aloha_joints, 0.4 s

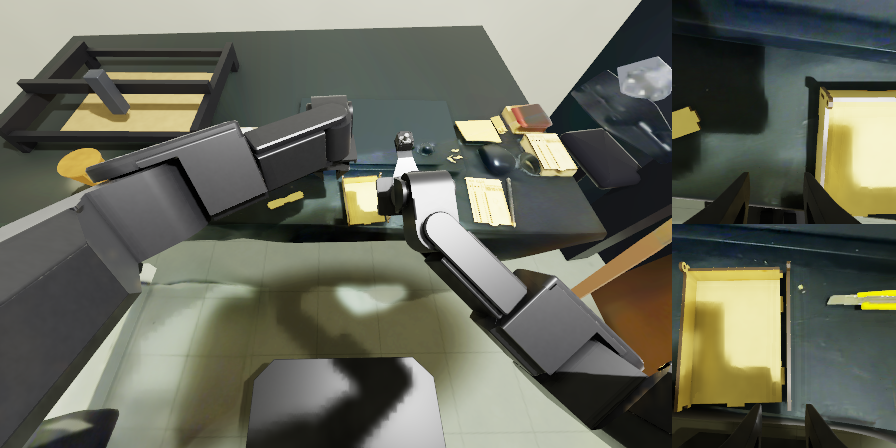R joints -19 13 42 -103 -8 -39 78, 546 -94 98, 57 4 -82, 7 -100 0, 23. L joints 56 -8 -74 69 61 62 -78, 623 36 81, 10 1 -99, 8 -100 0, 29. Torso joints 60. Base. Camera 213 29 546, 52 -1 -86, -2 -100 0
[0.979, -0.136, -1.298, 1.209, 1.058, 1.085, -1.358, 0.29, -0.325, 0.232, 0.728, -1.801, -0.142, -0.683, 1.368, 0.23, 0.060, 0.000, 0.000, 0.000]

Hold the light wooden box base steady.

[0.981, -0.134, -1.298, 1.213, 1.055, 1.085, -1.358, 0.30, -0.328, 0.234, 0.728, -1.803, -0.141, -0.683, 1.367, 0.24, 0.060, 0.000, 0.000, 0.000]
